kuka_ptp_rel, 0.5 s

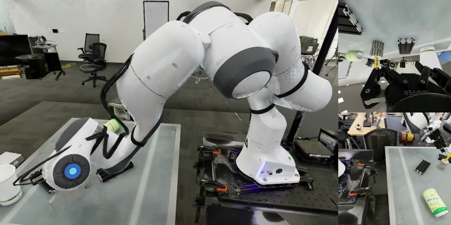R joints 51 53 -36 -98 -61 152 120, 734 153 89, 64 -51 -57, 61 79 -3, 86. Camera 287 593 573, 9 -88 -47, -99 -11 1

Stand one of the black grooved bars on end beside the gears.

PTP_REL {A1 -5.79, A2 -0.77, A3 3.04, A4 0.73, A5 0.05, A6 7.86, A7 -6.34}
GRIP(86.0)
